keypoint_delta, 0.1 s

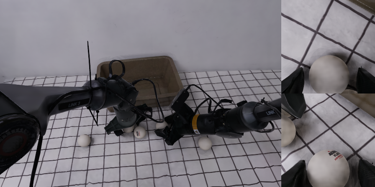R 54 533 352, -63 66 40, 56 4 83, 53. L -61 526 348, -1 98 22, 84 -11 53, 55. Camera 551, -3 73 69, 100 4 0

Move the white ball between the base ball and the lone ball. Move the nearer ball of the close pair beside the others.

R500500500502500504496500496 L498502501495501498505500503
